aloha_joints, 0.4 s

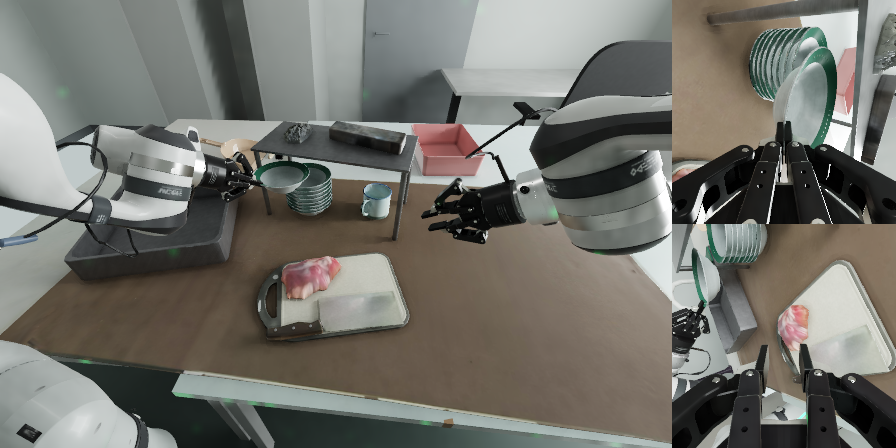R joints 9 -34 16 -155 79 142 -6, 402 -129 239, 34 72 -60, -26 -54 -80, 30. L joints -19 -18 4 -145 -85 159 12, 550 299 213, 63 -50 -59, 47 -36 81, 3. Camera -73 3 623, 75 11 -65, 12 -99 -2
[-0.324, -0.320, 0.075, -2.528, -1.480, 2.771, 0.205, 0.04, 0.153, -0.600, 0.286, -2.705, 1.383, 2.470, -0.105, 0.34]

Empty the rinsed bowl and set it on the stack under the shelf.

[-0.391, 0.045, -0.023, -2.143, -2.074, 3.041, 0.576, 0.00, 0.153, -0.600, 0.286, -2.705, 1.383, 2.470, -0.105, 0.35]
